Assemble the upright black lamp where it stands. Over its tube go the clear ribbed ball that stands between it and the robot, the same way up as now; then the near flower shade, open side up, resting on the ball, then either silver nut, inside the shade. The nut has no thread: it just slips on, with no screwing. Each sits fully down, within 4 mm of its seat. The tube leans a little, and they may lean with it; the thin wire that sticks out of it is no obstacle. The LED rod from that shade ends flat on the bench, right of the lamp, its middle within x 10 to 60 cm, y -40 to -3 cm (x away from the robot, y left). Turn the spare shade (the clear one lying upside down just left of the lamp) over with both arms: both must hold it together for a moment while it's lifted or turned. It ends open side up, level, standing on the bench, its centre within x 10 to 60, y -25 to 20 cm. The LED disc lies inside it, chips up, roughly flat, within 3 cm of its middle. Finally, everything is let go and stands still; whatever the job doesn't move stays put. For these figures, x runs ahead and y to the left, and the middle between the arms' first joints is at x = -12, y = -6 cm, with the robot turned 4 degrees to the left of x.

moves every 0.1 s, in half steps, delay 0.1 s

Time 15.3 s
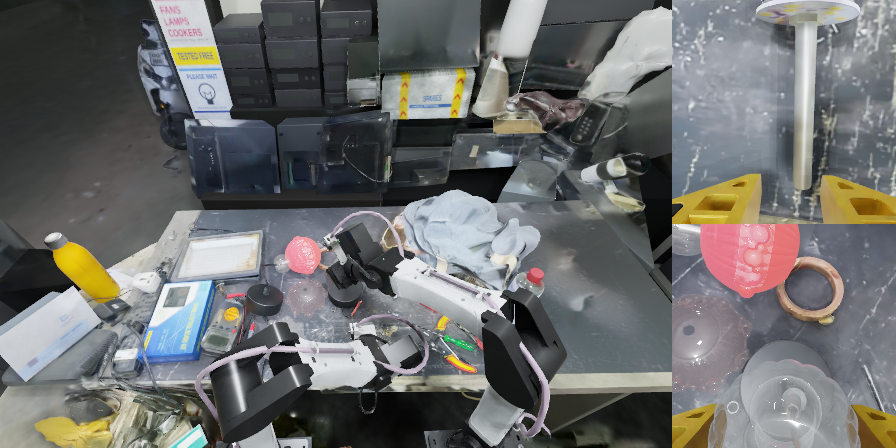C546 R500667376469573561581487557052 L511701327496588547599498512026

R505524507497504492500 L473428497504494492500
R505522507497504492500 L468434494502494493500
R505522507497504492500 L458444496502488489500
R503520508499504492500 L439460494497484491500
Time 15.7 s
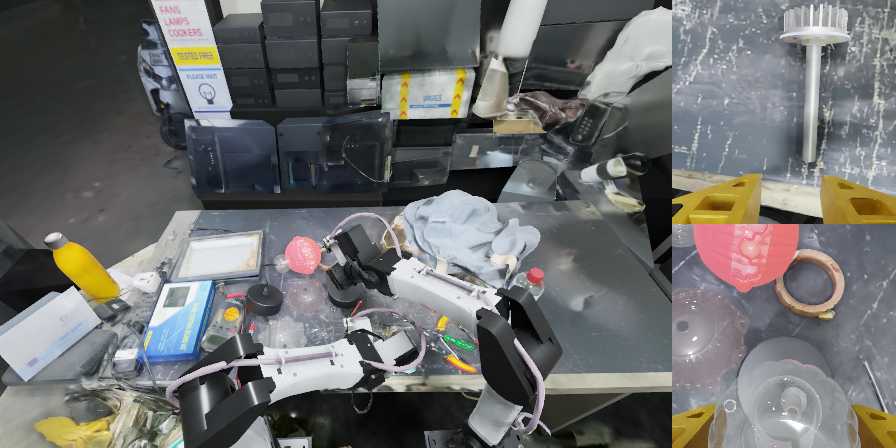C546 R500669376471575560581486557052 L506692326497588548599496514026

R503520508500504494500 L430472493495482493500
R503520508500504494500 L427480492492478488500
R503520508498504494500 L424488489490472483500
R504522505497502492500 L441490489490476484500
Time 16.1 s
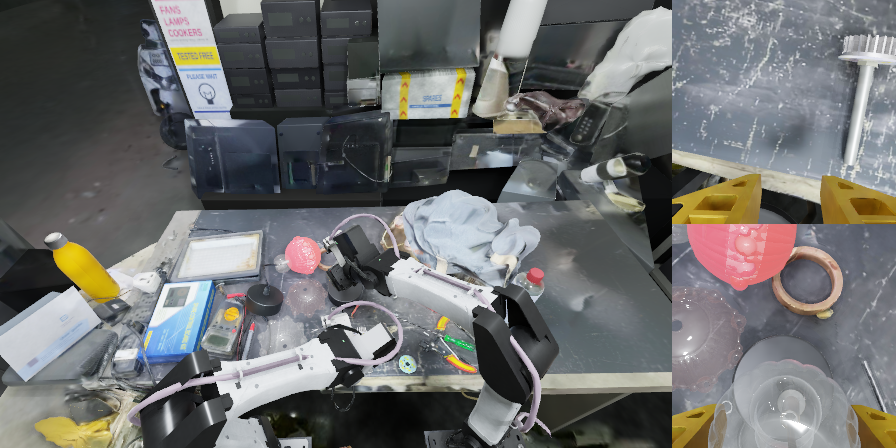C546 R500670377472575560581485556052 L493689325494589545596493526026

R504520505497502492500 L442494487489474481500
R504516505500502494500 L433498486486472479500
R504514505500504494500 L442498487490476483500
R504514505500504494500 L443498484489476481500
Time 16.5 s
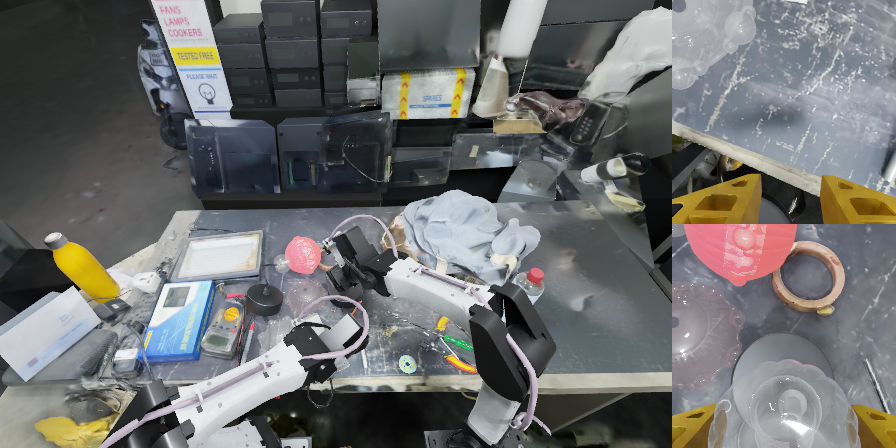C546 R500672377473575560581485556052 L482688323495592539590487541026

R504514505498502494500 L437500484486474479500
R503512503 L445500483488480483500
R501510504 L446500485490482483500
R501510504 L440500485487480481500
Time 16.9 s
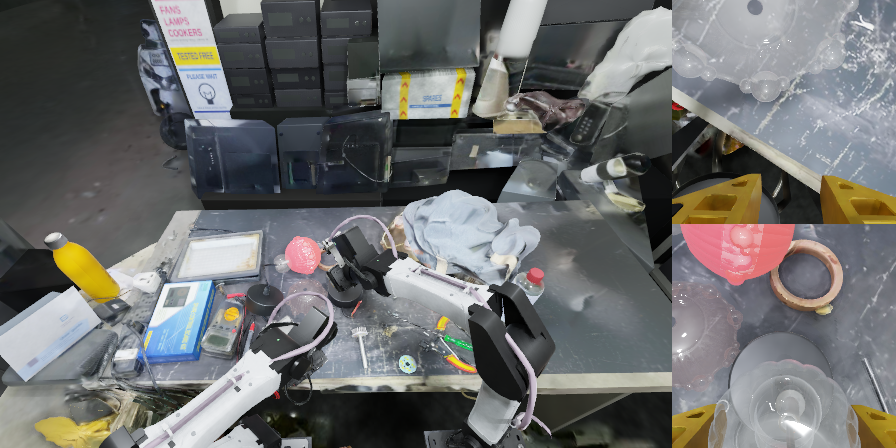C546 R500672377473576560581484556052 L472688322497594534580482557026

R501510504 L450500486488486485500
R501510504 L455492499491488482500
R501510504 L449488512490482478500
R501510504 L442484527489478476500
